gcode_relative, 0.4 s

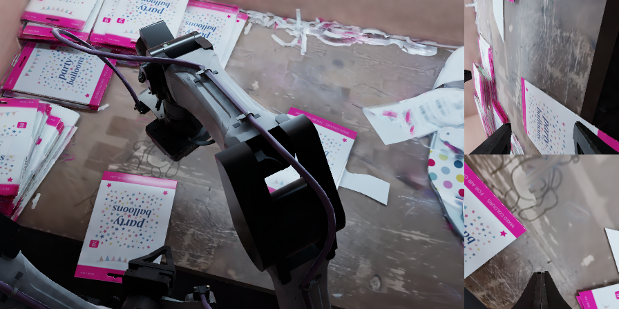R 294 51 101, 2 8 -100, 84 -53 -3, 0. L 106 29 66, 84 2 -55, -54 -7 -84, 46. Camera -78 -127 833, 46 12 -88, 25 -97 0

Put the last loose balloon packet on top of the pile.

T1 G91 G1 X1.5 Y25.1 Z-25.6 A0.8 B2.7 C-2.1 S0.0
T2 G91 G1 X-20.5 Y19.9 Z-5.6 A-0.5 B-1.3 C0.9 S46.1
